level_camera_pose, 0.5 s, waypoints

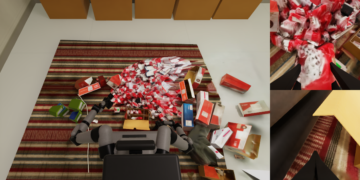R 182 1399 324, -81 48 -34, -38 1 92, 0. L -206 1312 574, 51 71 48, 69 -1 -73, 41. Camera 1460, 1 88 47, 100 -1 0
R546850331419548466462501592000 L448828393551571548569499427041

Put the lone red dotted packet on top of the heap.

L467828423528570566593499462000
